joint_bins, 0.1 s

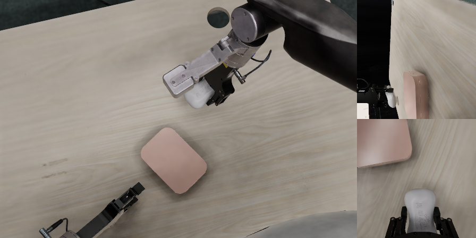R joints 57 25 -82 -61 3 9 63, 429 -69 64, -12 35 -93, 94 33 0, 44. L joints 19 42 28 -87 85 -26 23, 257 120 55, 46 -80 -38, -19 34 -92, 54. Camera 155 54 1092, 22 -5 -98, -24 -97 0

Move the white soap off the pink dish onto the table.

126 124 127 137 127 123 125 93 128 128 128 128 128 128 128 201
